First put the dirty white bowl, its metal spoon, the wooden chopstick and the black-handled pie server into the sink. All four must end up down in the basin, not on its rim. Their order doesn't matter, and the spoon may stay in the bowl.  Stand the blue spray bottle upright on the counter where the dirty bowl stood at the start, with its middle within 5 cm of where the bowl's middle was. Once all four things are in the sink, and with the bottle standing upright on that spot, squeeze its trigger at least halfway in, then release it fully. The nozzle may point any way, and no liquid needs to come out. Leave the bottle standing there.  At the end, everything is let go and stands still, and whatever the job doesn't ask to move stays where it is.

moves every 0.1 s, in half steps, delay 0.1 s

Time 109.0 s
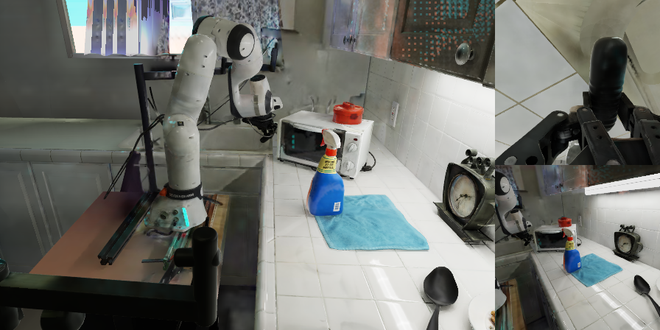C523 R526622634518587545418488556031e480503518

R471504581533498517490
R466502584537496517490
R461496587541494516490
R471498569535496513490
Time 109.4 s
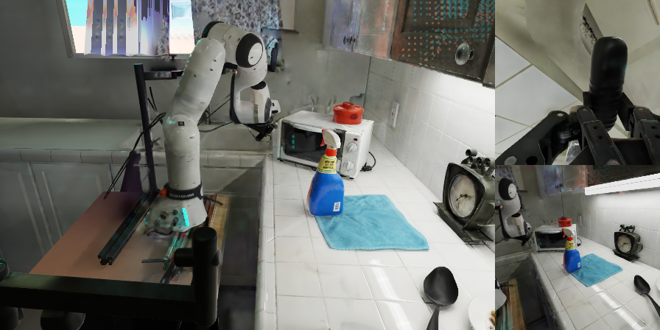C523 R519621647510577563418471549031e488509522

R466494565536492512490
R461488566541488512490
R451480568543478511490
R444478568544470512490
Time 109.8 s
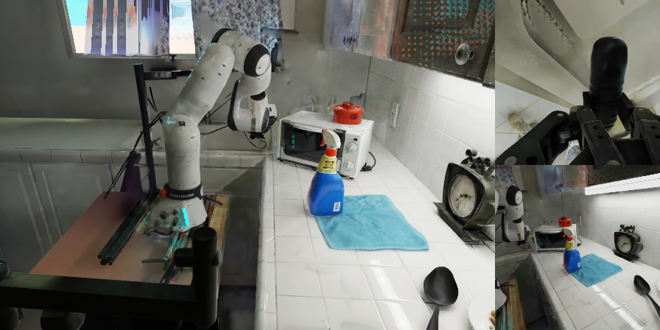C523 R513620654503566575418458540031e495516524

R448478567534460509490
R459478565528454506490
R472492563512454497490
R484502567502458489490
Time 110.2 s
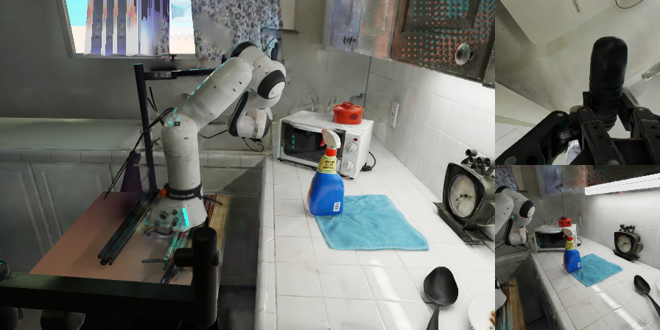C523 R499621661483558580414452517031e509530520

R484520567492464481490
R474536567484468475490
R480528554486478478490
R479534549486482478490
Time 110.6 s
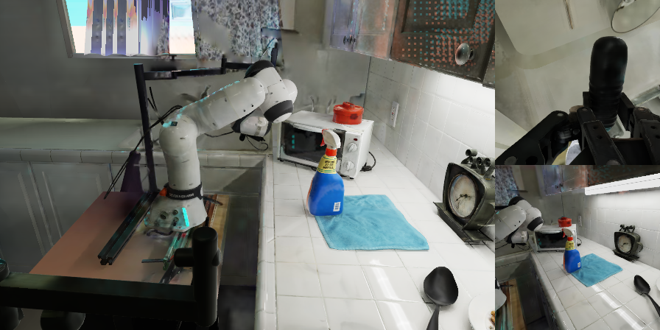C523 R493628668473565571409460503031e517546520

R482544542482486476490
R485562539478486474490
R495544529483490478490
R499544527483492480490
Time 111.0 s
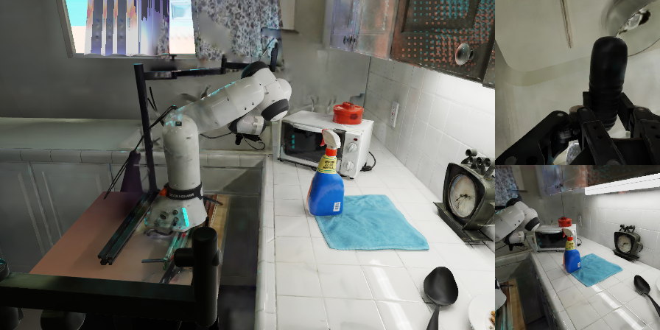C523 R486637673473573563406467499031e514547529

R498550523481492481490
R495562522476490482490
R497550521480492484490
R493552519480492487490
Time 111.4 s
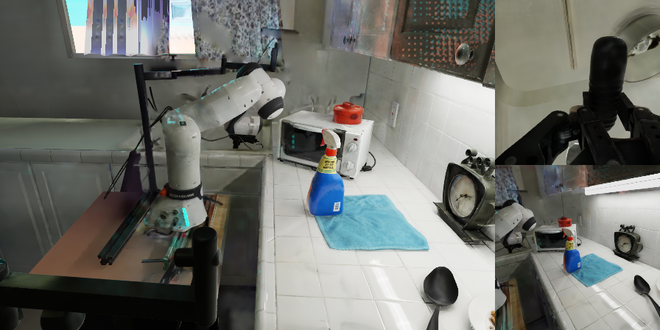C523 R483646675476580555404472498031e511548536

R490562514477490491490
R486574511472490494490
R489560512479490497490
R488564510477488498490
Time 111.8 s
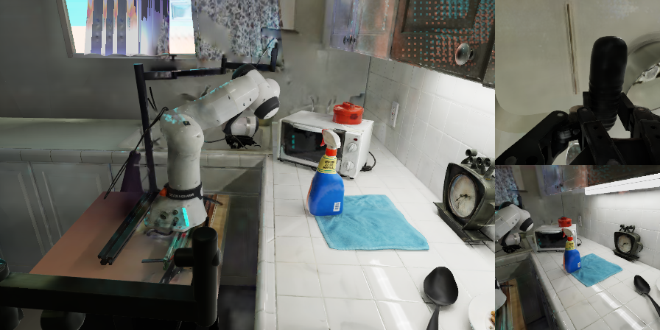C523 R479658675478588542403478496031e506551544

R486568504474486500490
R487570501473486499490
R489556505478488500490
R493548507482490502490
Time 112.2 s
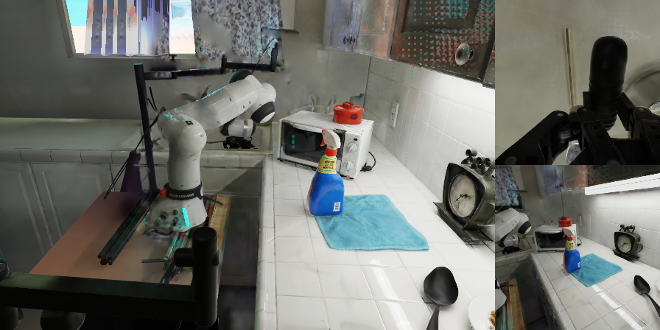C523 R476668674478593531402479494031e504556549

R497538507485490503490
R502534506487492501490
R502528506489492502490
R500522504492494503490
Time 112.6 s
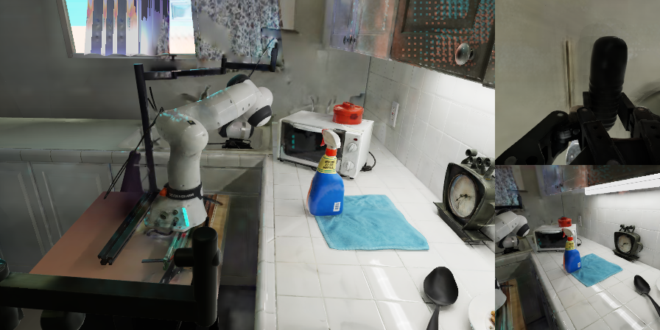C523 R475675673478595523402480492031e501561554

R499518506492494503490
R500514504493496504490
R502514503495496503490
R503512505496496505490
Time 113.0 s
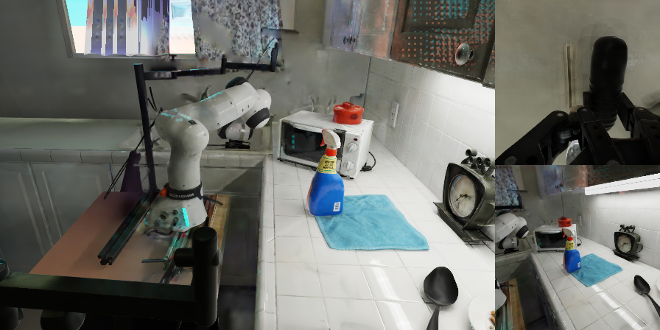C523 R474679674479595521402480492031e499563555

R502510503498496504490
R502504503498496504490
R502500503
R503496505
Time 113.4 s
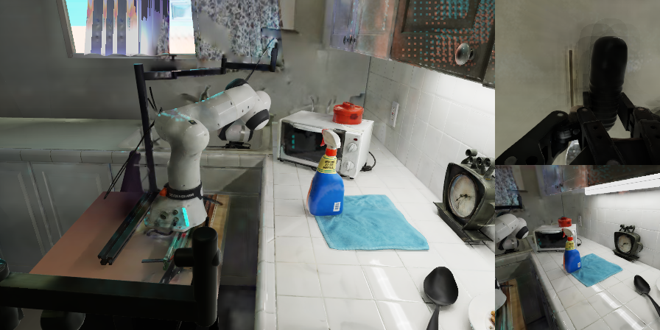C523 R474681673478596520402480492031e499564556

R503494505
R503494505
R502494503
hold
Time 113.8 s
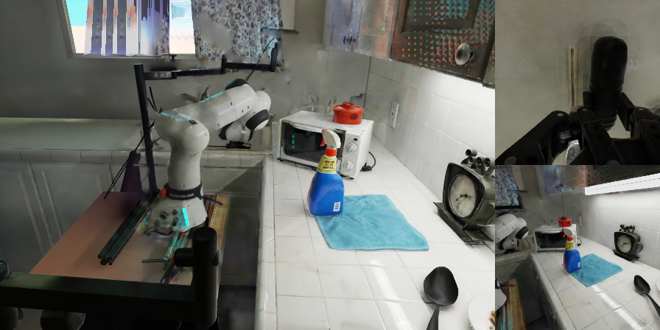C523 R475680674477595520403479491031e499564556

hold
hold
hold
hold
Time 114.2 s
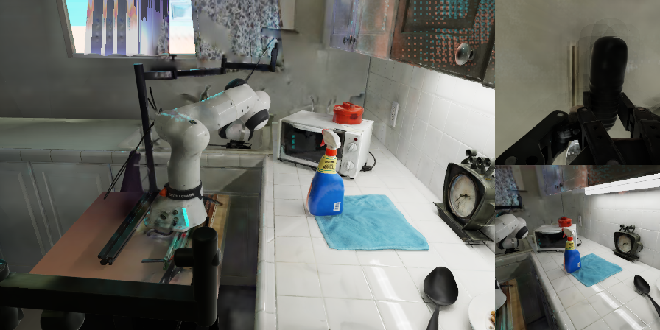C523 R475680674477595519403478490031e499564556

hold
R500500500500500500522
R500500500500500500522
R500500500500500500522
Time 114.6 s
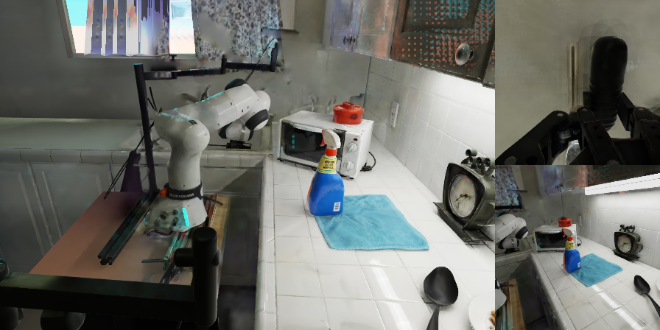C523 R475680674477595519403478490034e499564556

R499500498500500500514
R497500499500500500505
hold
hold
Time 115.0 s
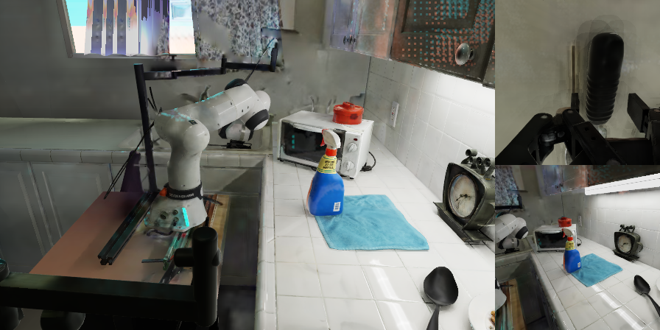C523 R475680674477595519403478490052e499564556

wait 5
R503464505508504502500
R508428512516506502500
R517408527529514505500
R525402531539522506500
R529398526543526508500
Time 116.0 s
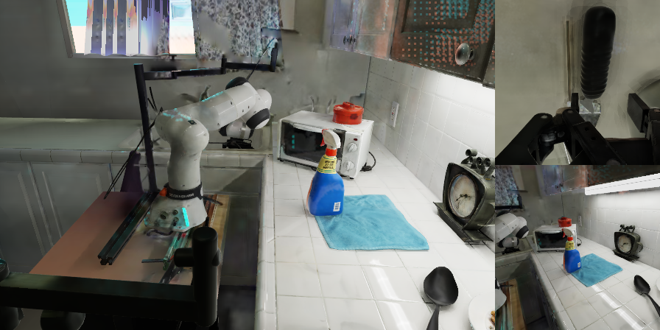C523 R475672680475593529403477491052e500562555

R529398522545528507500
R532386513545530507500
R537376505543530508500
R551366486539530508500
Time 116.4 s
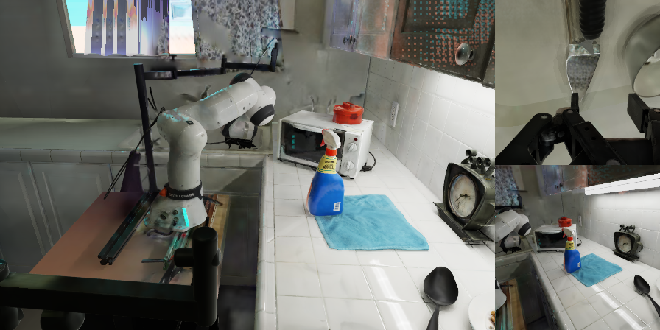C523 R480657687476581554404472498052e504557549

R565358468534530509500
R583366441524530508500
R594376417515530509500
R592404407505528508500
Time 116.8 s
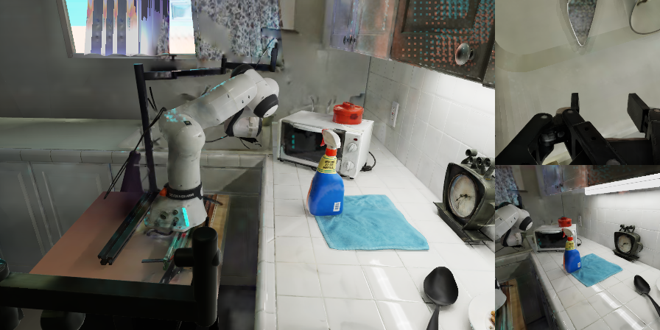C523 R492635687482567572406466508052e506547541

R578424404498526508500
R564440408495524508500
R539454427496520505500
R537460428493522504500
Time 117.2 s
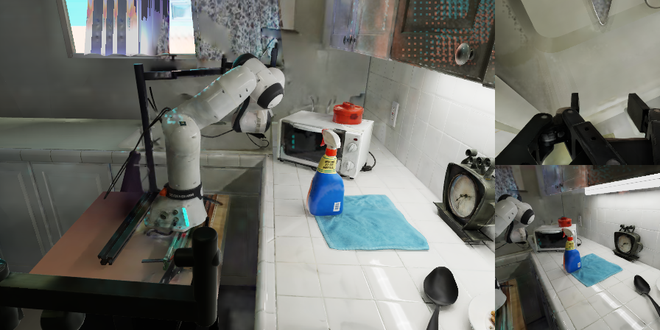C523 R504627677488566574409463517052e508538532

R542462425491524504500e464414459
R555460416488530503500
R551466421489526502500
R553468416487530501500
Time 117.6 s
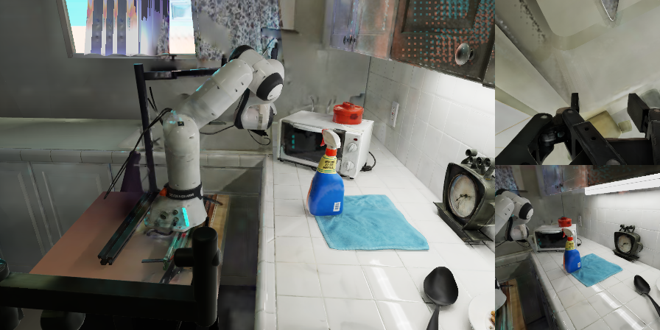C523 R512622669494568573412461529052e505529527

R554470410482532502500
R556470406479536501500
R558470398477538501500
R559470393474542500500
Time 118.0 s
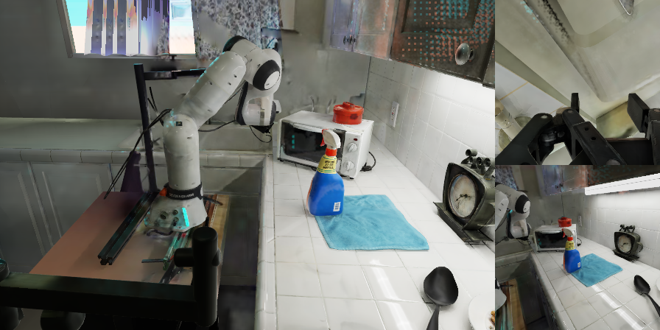C523 R519619662501572569417461541052e501521523

R551474398476538499500
R549476395474542500500
R548478390474546500500
R538482404478538500500
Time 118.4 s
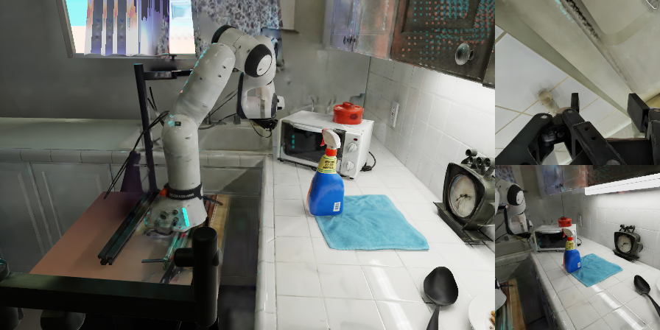C523 R527616651511579560427465559052e493512519

R535484399478542502500
R533488393477548505500
R528492384477554505500
R521494382477558505500
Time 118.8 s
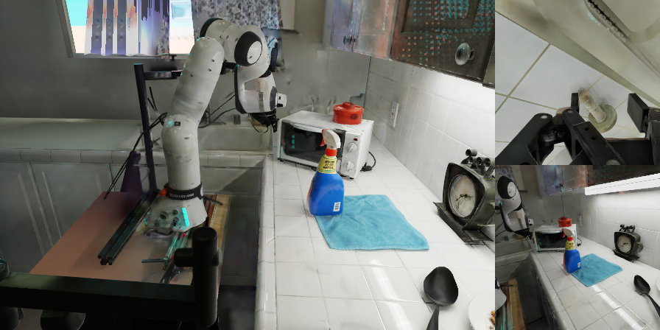C523 R533615639519586547443471577052e483504516

R506496377478560507500
R493498376480560506500
R480500377483558504500
R472502375485556503500
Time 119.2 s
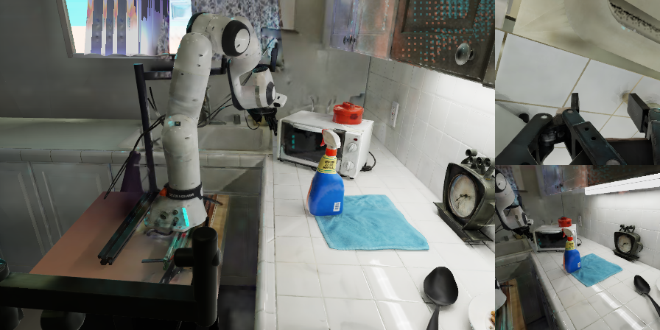C523 R533615627524591534464475590052e474499515

R474500393488546500500
R471500393490544499500
R467502390490542499500
R464504385492544498500
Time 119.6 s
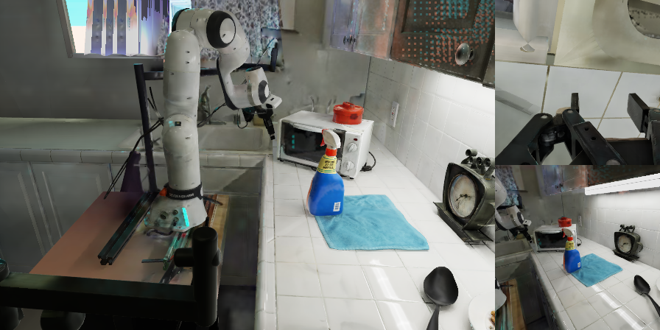C523 R529617613527593523487480597052e462495513

R463504381492542495500
R464502378493540493500
R467500379492538491500
R473496396495532492500
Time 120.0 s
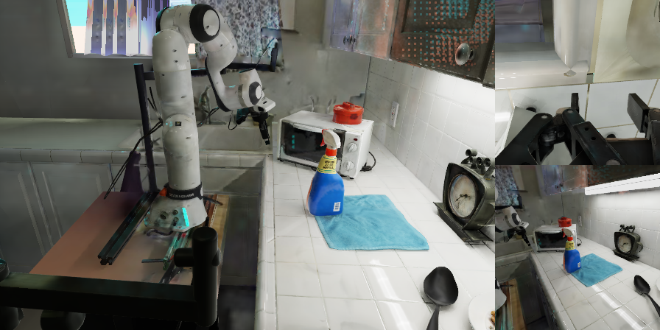C523 R524619601529594516502483598052e451493511

R480490403493528490500
R485486414495526492500
R489486421495524492500
R490486430495520492500
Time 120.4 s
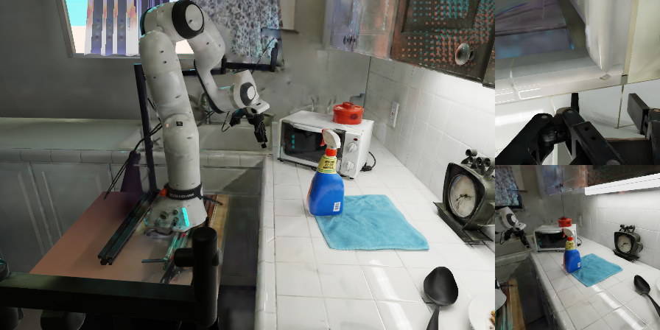C523 R520619590533594509514486598052e439492509

R491488439497518492500
R494490447497516492500
R495492451498514494500
R494494454497514495500
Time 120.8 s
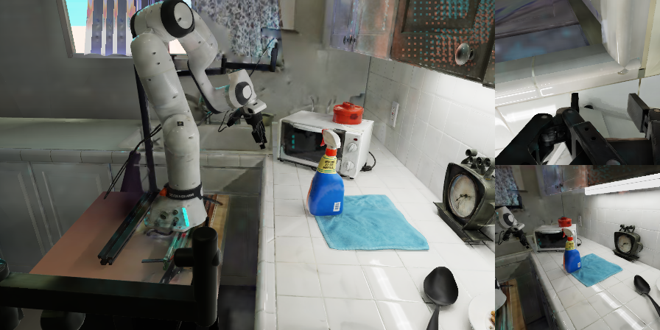C523 R519618585535593506519487597052e433492507

R493494457497512495500
R494494458497512495500
R495494463500510496500
R497494469500510496500
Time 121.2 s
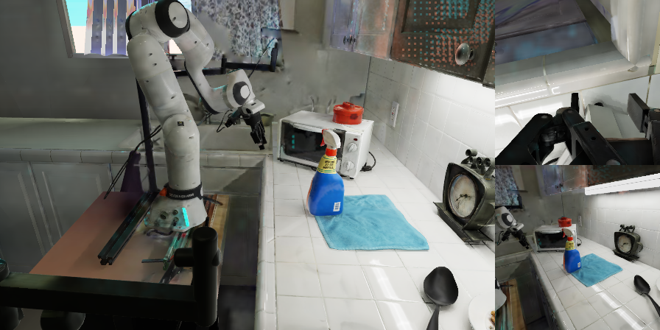C523 R518618582536593504521488597052e431493506

R497494473501508497500
R499496477499508498500
R500496478499506498500
R501498480499506498500
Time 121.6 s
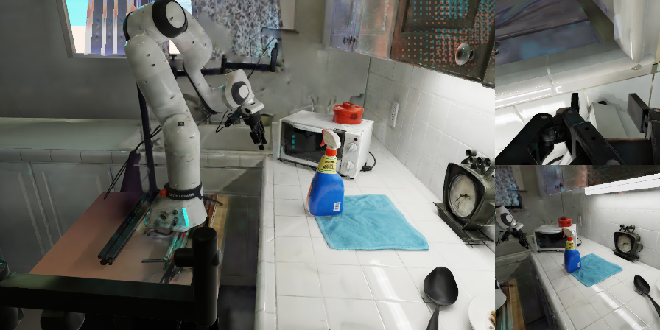C523 R518618580537593503523488597052e429493505

R499498484
R498498489
R498498494
hold
